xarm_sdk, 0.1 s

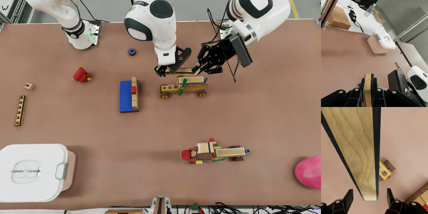R 368 48 220, -4 7 -100, 77 -64 -8, 63. L 467 156 365, 42 -80 -43, -44 -60 67, 17. Camera 830 28 933, -35 -2 -94, 0 100 -2
right.set_servo_cartesian([368.0, 48.4, 219.8, -175.7, -1.9, 50.0])
right.set_gripper_position(600)
left.set_servo_cartesian([466.7, 156.2, 365.0, 122.9, -37.1, 6.5])
left.set_gripper_position(158)

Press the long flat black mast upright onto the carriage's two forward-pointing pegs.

right.set_servo_cartesian([369.0, 48.4, 222.7, -175.7, -2.0, 49.9])
right.set_gripper_position(605)
left.set_servo_cartesian([466.7, 155.9, 364.8, 123.1, -37.1, 6.3])
left.set_gripper_position(0)
